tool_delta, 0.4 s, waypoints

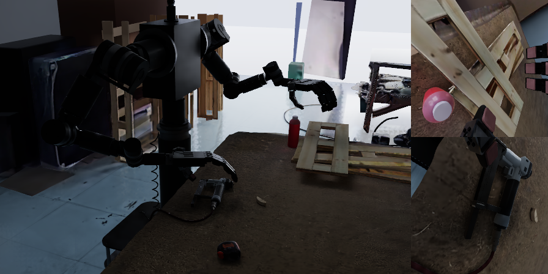R -20 849 1777, 49 46 74, 73 26 -63, 117, tips -35 86 166, 67 210 227, 65 237 201, 63 256 169. L 552 680 2313, -34 40 -85, -94 -15 30, 101, tips -29 -94 161, 21 -202 203, 16 -227 177, 15 -244 145. Base. Camera 919, 0 34 94, 100 0 0

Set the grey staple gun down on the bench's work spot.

R512470424500500501500t501501500i500500500m500500500r500500500 L500500500501501499499t500500500i501499500m500500500r500500500 B500500502
